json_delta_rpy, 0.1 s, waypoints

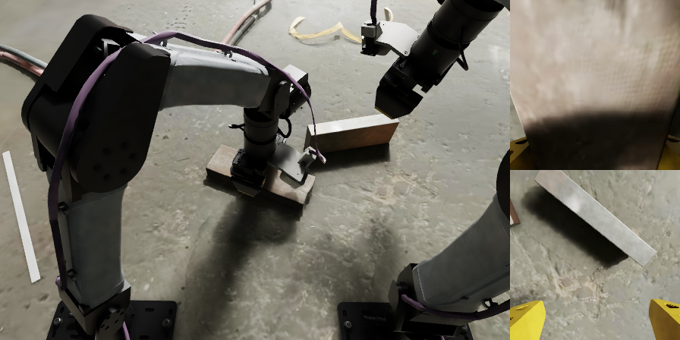R 325 -236 193, 20 11 -97, 77 -63 9, 70. L 282 0 23, 3 4 -100, -92 40 -1, 70. Camera -80 -11 562, 57 3 -82, 1 -100 -2

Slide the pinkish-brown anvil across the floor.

{"right": {"position": {"x": 14.8, "y": 11.3, "z": -23.7}, "rotation": {"roll": -2.9, "pitch": 2.2, "yaw": 14.9}, "grip": 0.69}, "left": {"position": {"x": -8.7, "y": -12.1, "z": 7.0}, "rotation": {"roll": -6.1, "pitch": 0.5, "yaw": -4.0}, "grip": 0.31}}
